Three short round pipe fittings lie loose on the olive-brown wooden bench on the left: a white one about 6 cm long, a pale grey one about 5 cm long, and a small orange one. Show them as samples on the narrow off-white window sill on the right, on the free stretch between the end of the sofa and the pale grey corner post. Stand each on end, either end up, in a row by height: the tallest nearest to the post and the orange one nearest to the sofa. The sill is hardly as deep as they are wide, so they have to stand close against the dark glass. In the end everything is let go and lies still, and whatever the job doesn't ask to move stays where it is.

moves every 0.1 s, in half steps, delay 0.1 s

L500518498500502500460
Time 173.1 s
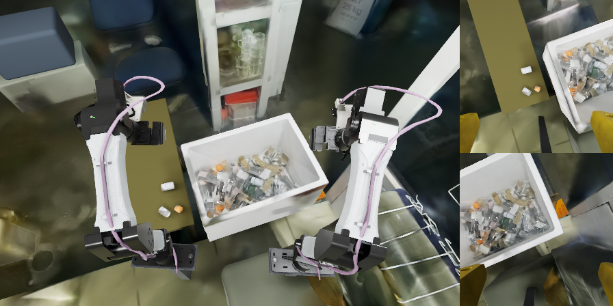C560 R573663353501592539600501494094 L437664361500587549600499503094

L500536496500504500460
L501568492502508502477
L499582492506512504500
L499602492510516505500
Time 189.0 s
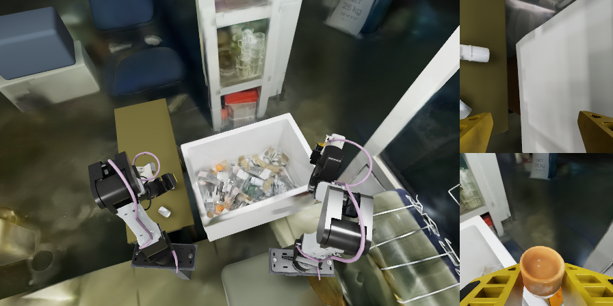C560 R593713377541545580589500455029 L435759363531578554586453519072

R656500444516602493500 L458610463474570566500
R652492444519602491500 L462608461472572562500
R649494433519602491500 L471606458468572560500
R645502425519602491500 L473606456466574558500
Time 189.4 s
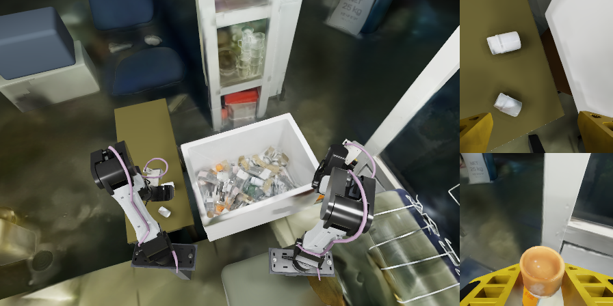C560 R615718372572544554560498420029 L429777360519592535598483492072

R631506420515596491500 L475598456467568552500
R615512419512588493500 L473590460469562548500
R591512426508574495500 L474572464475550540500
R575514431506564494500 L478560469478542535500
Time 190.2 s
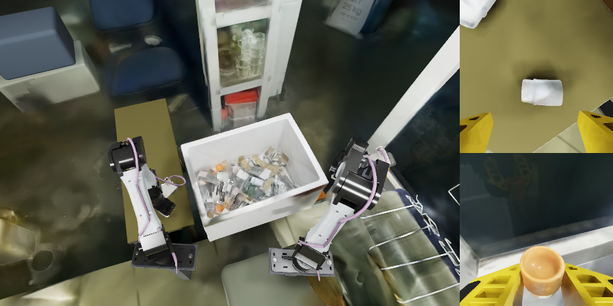C560 R641721362591540508508503400028 L424798355496599512585510449072

R506502472498516496500 L501506478492504501500
R506500476498514496500 L503506478492502499500
R505500478500514494500 L506506476492502499500
R505498478500514494500 L506506476492500497500
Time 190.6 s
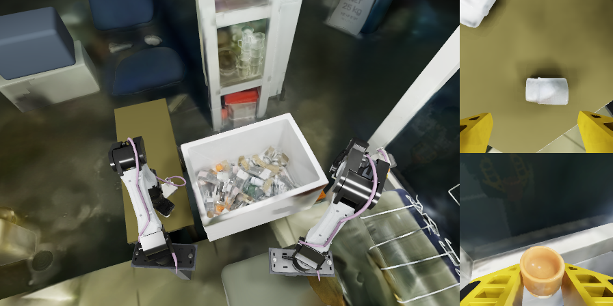C560 R641722361592540506506503400028 L423798355494599512584511448072

R505498482500512496500 L508504476492500497500
R503496488500508496500 L507504480494500498500
R502498494 L505502484
L503502490
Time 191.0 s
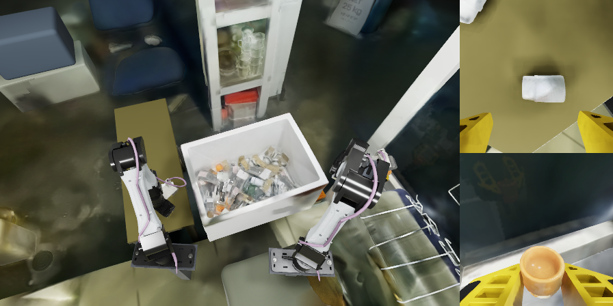C560 R642722358592538502501502400028 L424798353495599510584510447072

L502500494
hold
hold
hold
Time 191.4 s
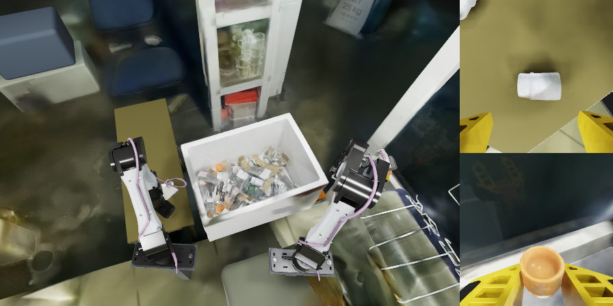C560 R642722358593538501500502400028 L424798352495599509584509447072

hold
hold
hold
hold
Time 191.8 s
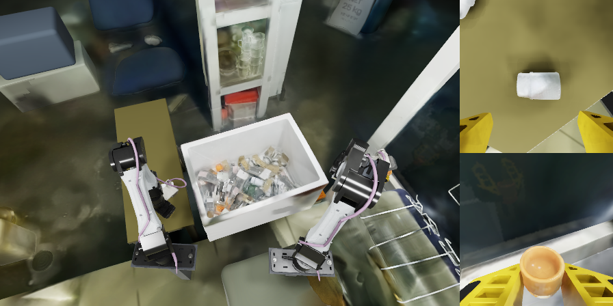C560 R642722358593537501500503400028 L424798352495599509584509447072

R514510495498502500500 L498518502498500500500
R529518488498506500500 L496536502496502500500
R549530483496512500500 L496560504494502498500
R557532480496514500500 L496570504492502497500
R561534484496514500500 L496562506
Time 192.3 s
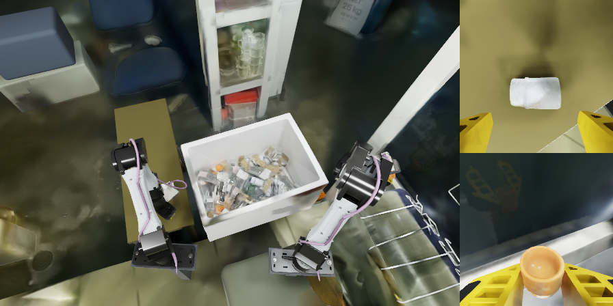C560 R649726356592538495494501400028 L424807352497600505584506446072

R559536482496514500500 L498550506496502500500
R549532487496510500500 L498532504
R539530490496508500500 L498524506
R524520496 L496512506
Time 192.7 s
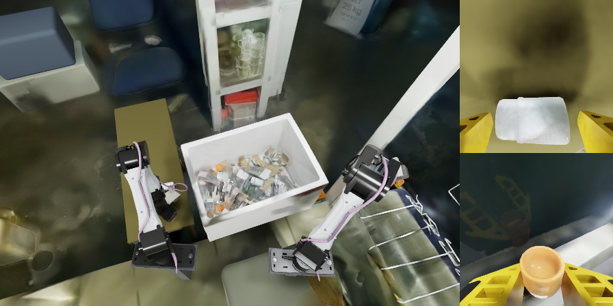C560 R658733353592538487486500401028 L424813351497600503584504446072

R516512501496502500500 L496506504
R506506500 L496502506
R502506500 L496502506
R498506498 L496502506
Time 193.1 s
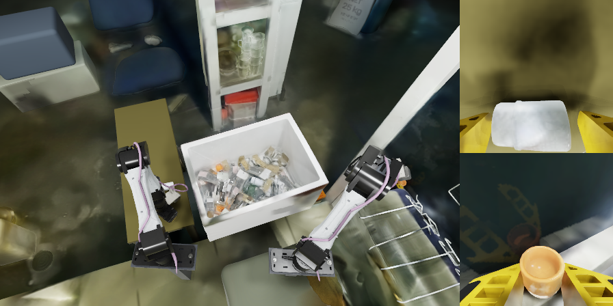C560 R660733353592537486485500401028 L424814351497600503584504446072

R498506498 L496502506
R498506498 L496502506
R498506498 L498502504
R498506498
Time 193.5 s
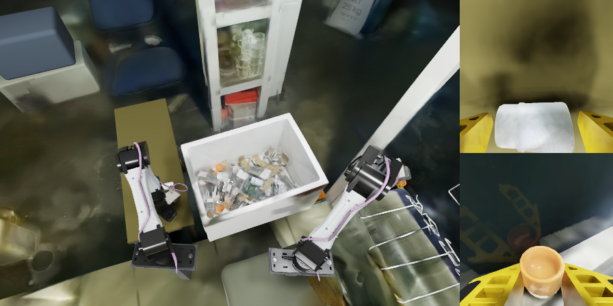C560 R660733353592537486485500401028 L424814352497600504584505445072

R498506498
R498506498
R498506498
R498506498
R498506498
R498506498
R498506498
R498506498
R498506498
R498506498
R498506498
R498506498
R498506498
R498506498
R498506498
R498506498
R498506498
R498506498
R498502500
R498498502500500500500
R498498502500500500514 L500500500500500500471
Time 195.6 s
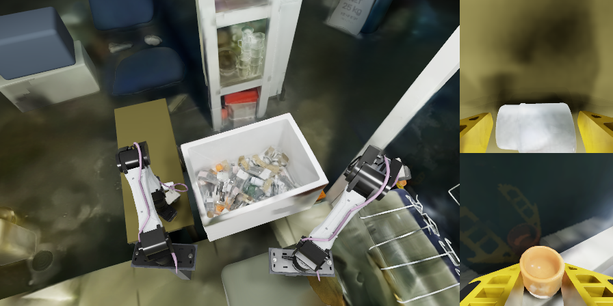C560 R660733353592537486485499401028 L424814352497600504584505445072

R498498502500500500510 L500500500500500498471
R500494502502500500506 L500500500500500500484
R501492508 L500500500500500500494
R501492508 L502500500500500498494
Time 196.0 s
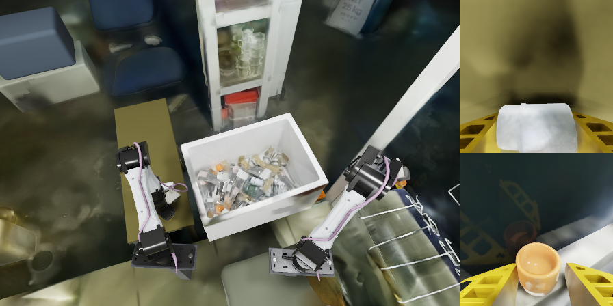C560 R660734352592537484484498401039 L424814352497600504584505445050

R501492508 L500500500500500498494
R491490513504494500500 L500480500502500500504
R483484517504492500500 L502462500
R465476518502488500500 L501422508510494499500
R447468519502484500500 L501384522518490497500
R414454528502476498500 L503360544529470484500
R397438535504468496500 L506356557538452470500
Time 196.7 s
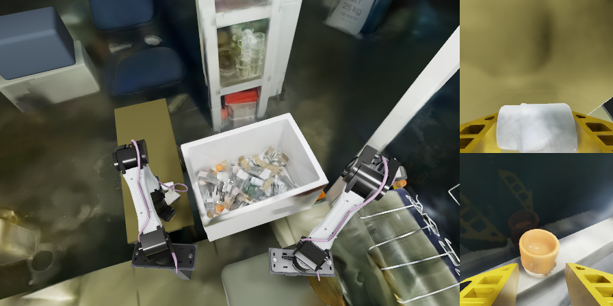C560 R652734354591540490491495400039 L425801350499600506585505448050

R384420555509454493500 L515368547537438456500
R379406570515442491500 L524378538535432448500
R378402582519432489515 L534386532534432444500
R376402588521426489515 L536388532534430442500
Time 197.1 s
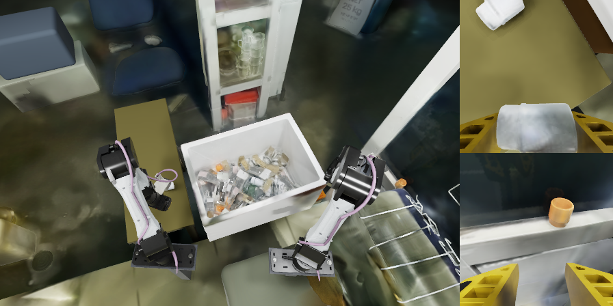C560 R631728361589543516521493402045 L426783355512596526597494477050

R374402592521422489509 L534386536536430442500
R370402592521418489500 L531382540538430440500
R364404583521416491500 L531376544540430440500
R361408573521416491500 L533370548540432438500
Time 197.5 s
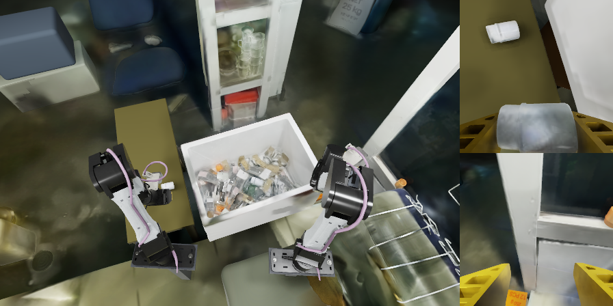C560 R610719371574543552559497419053 L431767356524586544595469509050

R358416559520416493500 L547358551538438434500
R357422547518414493500 L559348554537442428500
R356430533518414495500 L583342551531456424500
R352436520516412495500 L603344547525470421500
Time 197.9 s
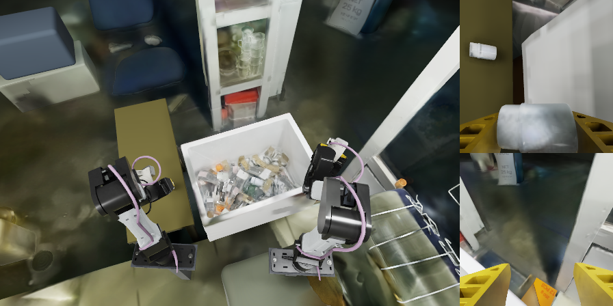C560 R589712377545540580587500451053 L439748362530570565575441529050

R351446508514412497500 L620354538517490423500
R350452498512410497500 L630366530511504423500
R348456490512410497500 L641380521505522426500
R349458482514408497500 L645386517503534430500
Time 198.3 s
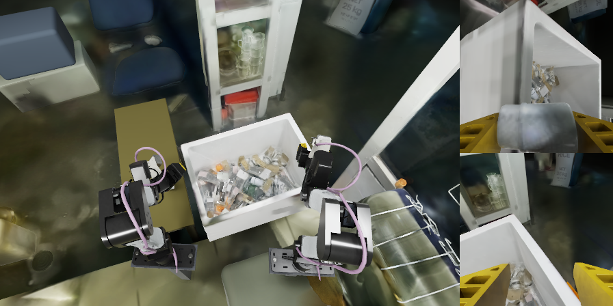C560 R569707377508538592600502491053 L459731366552553568550417526050

R348464470514408497500 L649384520504546436500
R350466462514408497500 L651378524510556439500
R349466454514406497500 L655386520510564443500
R349466448516406497500 L655392514510570445500
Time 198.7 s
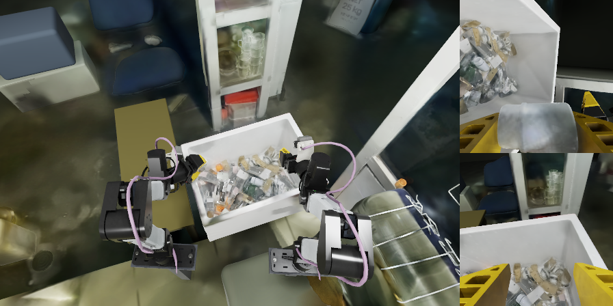C560 R550706372467538586594504534053 L483720368580535549529406520050

R361464447516412499500 L644394509513568449500
R373460450518420499500 L630396504515564451500
R396456459518434499500 L604404501517552459500
R414460466518444499500 L586410498516544465500
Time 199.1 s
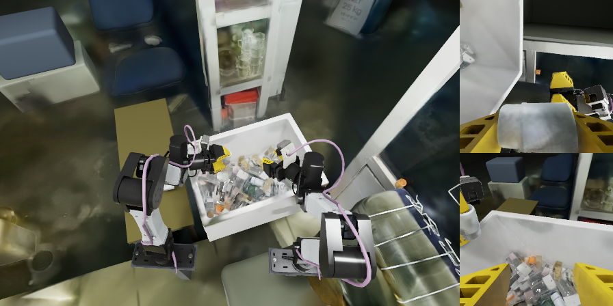C560 R531705364435536567573505569053 L505712370597515520512402516050

R437468476516458501500 L562420496518532473500
R453472483514470501500 L544432497517526479500
R470472492514480501500 L524448496515516485500
R480468499516488501500 L512458497515510489500
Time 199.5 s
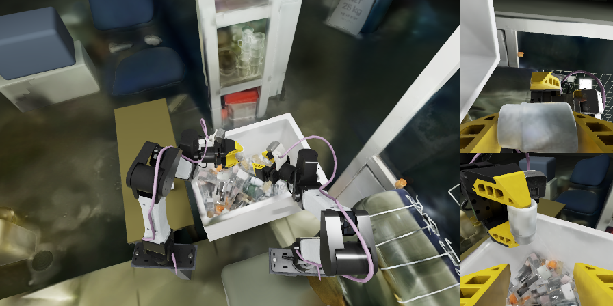C560 R524705360424536555560505580053 L513706371600505508504401513050

R490470503516494501500 L506466496512506493500
R492472503514496499500 L506468496514504493500
R492472505514496499500 L506472498512504495500
R492472505514496499500 L506474498512504495500
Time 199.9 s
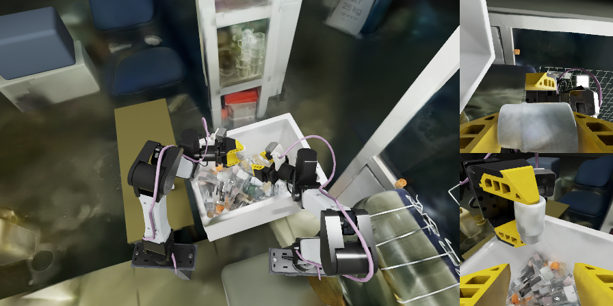C560 R524705360423535554559504581053 L513704370600503507502401512050

R494472506514496501500 L504478498512504497500
R496476504512498501500 L502482500508502497500
R498480504510498501500 L500488500506500498500
R498484502508500501500 L500492500
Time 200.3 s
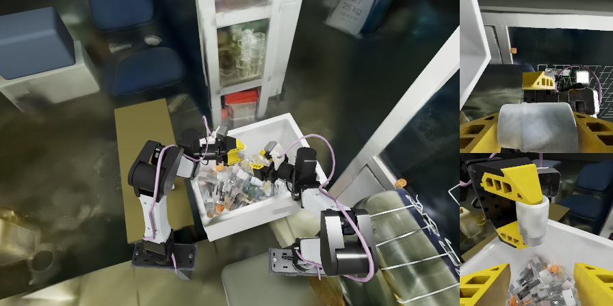C560 R523703361423533554558502582053 L514702370600501505501400508050

R500488502 L500496500
R500494500 L500496500
L500496500
hold
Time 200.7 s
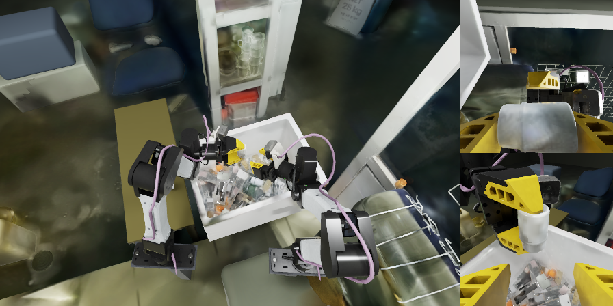C560 R523701361422531555557499582053 L514702370600501505501400508050

hold
R502504500
hold
hold
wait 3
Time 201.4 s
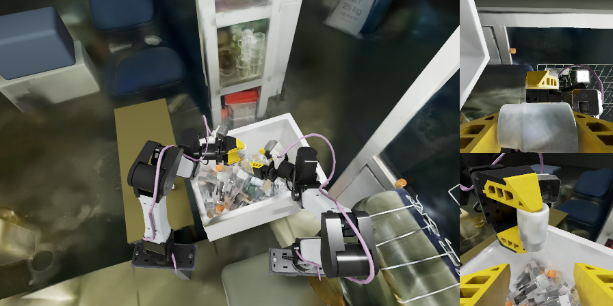C560 R523701361422531555557499582053 L514701370600501505501400507050

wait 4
R488500505498496500500
R473496512498492502500
R457492521496486502500
R446490531496484502500
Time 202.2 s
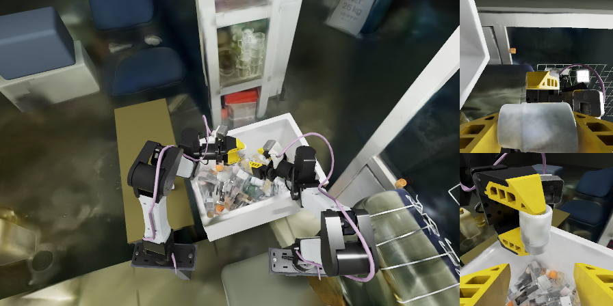C560 R520701362420532552554500584053 L514701370600501505501400507050

R450490529498486502500
R458498523496488502500
R471502516496492500500
R479500515498494500500
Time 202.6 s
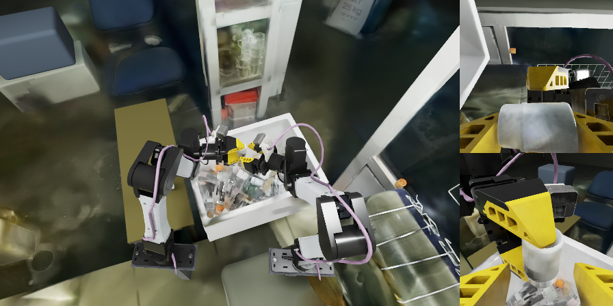C560 R513700366417532545548501588053 L514701370600501505501400507050

R485498509
R492502505
R494504504
R494506504
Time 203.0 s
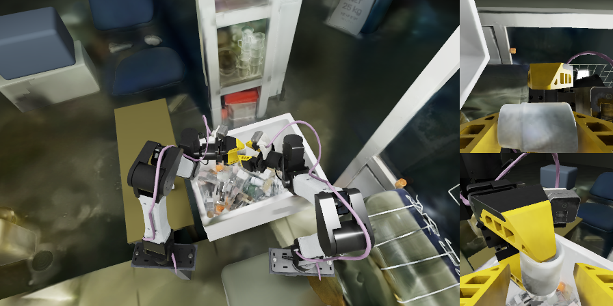C560 R512699367416532545547500588053 L514701370600501505501400507050

R494506504
R494504502
R496502502
hold
hold
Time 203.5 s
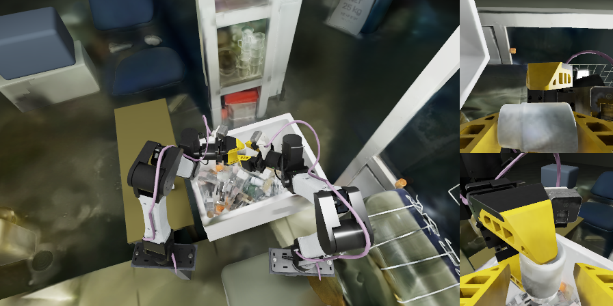C560 R512699367416532544547501588053 L514701370600501505501400507050

hold
hold
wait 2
R500502500498500500473
R500502500498500500473
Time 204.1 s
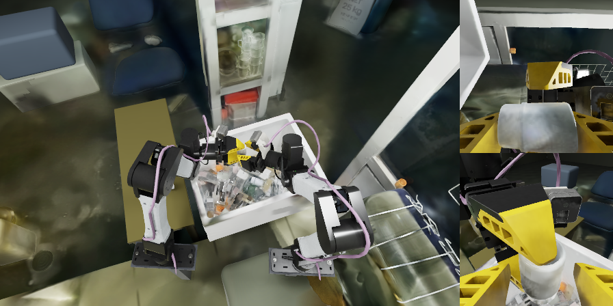C560 R512700367416532544547501588041 L514701370600501505501400507050

R500500500500500500485
R500500500500500500495
R500500500500500500495
R500500500500500500495
R500500500500500500506
hold
L500500500500500500517
